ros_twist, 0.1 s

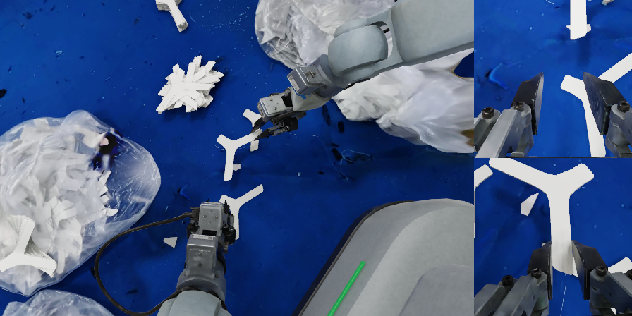R 342 -197 59, 29 52 -80, 87 -49 0, 19. L 316 -13 86, 34 -53 -78, -84 -54 0, 35. Camera 250 -1 758, 13 -17 -98, -81 -59 0

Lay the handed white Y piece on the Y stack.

right_twist: {linear: {x: -0.002, y: -0.146, z: -0.008}, angular: {x: 0.00, y: 0.00, z: 0.00}}
right_gripper: {position: 0.012}
left_twist: {linear: {x: -0.053, y: 0.009, z: -0.034}, angular: {x: -0.04, y: -0.05, z: 0.16}}
left_gripper: {position: 0.035}
